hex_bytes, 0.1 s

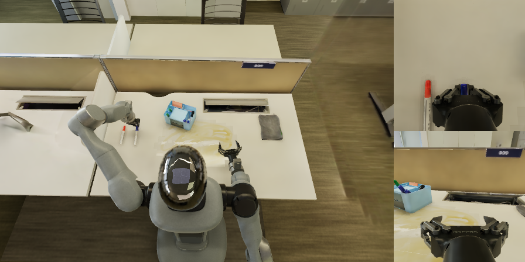R 191 1200 582, -12 28 95, 99 0 12, 102. L -423 1267 734, 1 98 21, 100 0 -2, 16. Camera 1301, 0 88 48, 100 0 0

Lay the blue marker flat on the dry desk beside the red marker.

800800800800800800000800804823800800800FFF
